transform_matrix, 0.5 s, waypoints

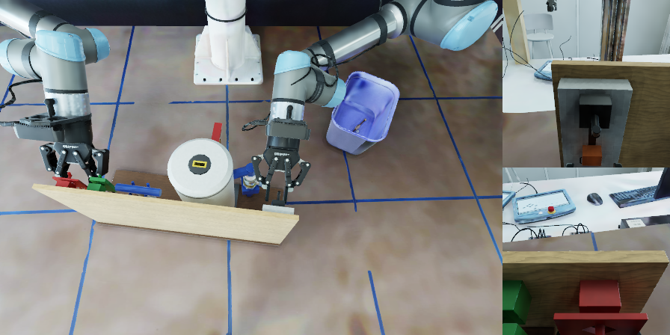R 605 -340 211, 70 -11 -71, -16 -99 -1, 61. L 647 113 212, 85 -15 -50, -17 -99 0, 38. Camera 849 21 817, -42 6 -91, 5 100 4
right matrix: 0.698 -0.163 0.697 0.605 -0.123 -0.987 -0.107 -0.340 0.706 -0.011 -0.709 0.211; gripper: 0.061
left matrix: 0.491 -0.167 0.855 0.647 -0.082 -0.986 -0.146 0.113 0.867 0.002 -0.498 0.212; gripper: 0.038

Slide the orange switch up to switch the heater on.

right matrix: 0.697 -0.162 0.698 0.560 -0.123 -0.987 -0.106 -0.333 0.706 -0.012 -0.708 0.258; gripper: 0.062
left matrix: 0.491 -0.173 0.854 0.669 -0.085 -0.985 -0.151 0.109 0.867 0.002 -0.498 0.201; gripper: 0.000
